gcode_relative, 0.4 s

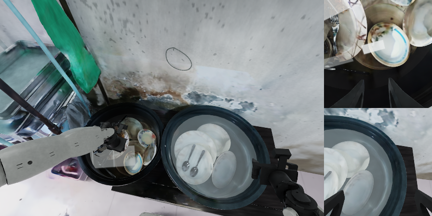R 391 -305 1099, 78 -10 -62, 1 -99 17, 89. L 431 332 906, 4 -8 -100, -19 -98 7, 32. Base. Head 8 55. Camera 151 67 1722, 57 8 -82, 14 -99 0

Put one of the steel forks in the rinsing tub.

T2 G91 G1 X-28.1 Y81.9 Z-47.9 A3.6 B4.9 C1.6 S32.1
